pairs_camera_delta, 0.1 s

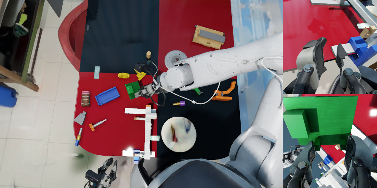R -7 1 834, -63 26 73, 69 -24 69, 47. L -135 329 880, 43 -83 36, 89 31 -34, 14. Camera 994, 0 -22 -97

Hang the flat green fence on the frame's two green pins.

R: position x=-37 y=+3 z=-23 rotation rx=+0.4 ry=-8.7 rz=-2.1 grip=-45 | L: position x=-5 y=-28 z=-21 rotation rx=+3.0 ry=-5.5 rz=+7.4 grip=-1
